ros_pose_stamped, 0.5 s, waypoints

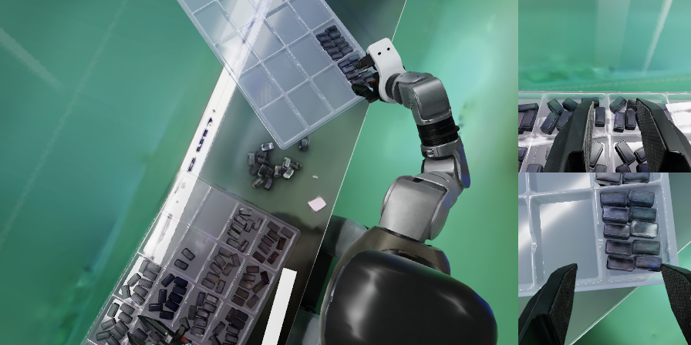R 90 -437 72, 44 -36 -82, -65 -76 -2, 59. L 331 188 120, 94 -17 -30, -16 -99 4, 29. Camera 169 2 881, 8 -20 -98, -93 -36 0
right_pose: {position: {x: 0.0904, y: -0.4374, z: 0.0715}, orientation: {x: 0.894, y: -0.334, z: 0.281, w: 0.096}}
right_gripper: {position: 0.0595}
left_pose: {position: {x: 0.3312, y: 0.1884, z: 0.1204}, orientation: {x: 0.806, y: -0.052, z: 0.587, w: 0.065}}
left_gripper: {position: 0.0292}

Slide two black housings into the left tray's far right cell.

right_pose: {position: {x: 0.0817, y: -0.4543, z: 0.0503}, orientation: {x: 0.888, y: -0.346, z: 0.293, w: 0.073}}
right_gripper: {position: 0.0597}
left_pose: {position: {x: 0.3314, y: 0.1885, z: 0.1204}, orientation: {x: 0.805, y: -0.052, z: 0.587, w: 0.065}}
left_gripper: {position: 0.0283}
